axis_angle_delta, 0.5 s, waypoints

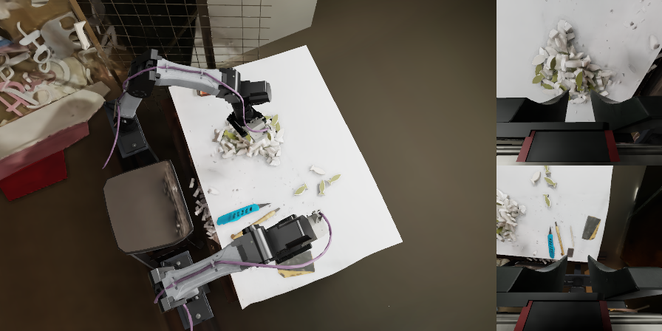R 315 -310 276, 49 2 -87, 2 -100 -1, 43. L 377 98 98, 8 -45 -89, -98 -20 2, 45. Camera 175 -382 1405, 12 26 -96, 92 -40 0

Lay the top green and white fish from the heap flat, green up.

right position: 0.1 0.0 -0.3; rotation: 0.01 1.00 0.00 0.6; gripper: 4.4
left position: 0.2 -1.4 -3.4; rotation: -0.78 0.27 -0.57 3.1; gripper: 4.5
